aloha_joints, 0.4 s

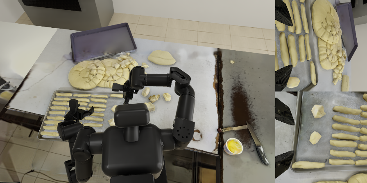R joints -92 -20 92 -103 -75 66 13, 390 71 144, 1 35 -94, 100 -4 0, 68. L joints 22 13 30 -154 -6 73 -50, 374 337 169, 78 -21 -60, -27 -96 -1, 95. Camera -200 -35 1274, 51 -1 -86, -6 -100 -3
[0.385, 0.224, 0.530, -2.684, -0.106, 1.266, -0.865, 1.00, -1.608, -0.357, 1.606, -1.794, -1.309, 1.145, 0.223, 0.72]

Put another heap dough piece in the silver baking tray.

[0.385, 0.224, 0.530, -2.684, -0.106, 1.266, -0.865, 1.00, -1.633, -0.382, 1.619, -1.819, -1.323, 1.139, 0.220, 0.73]
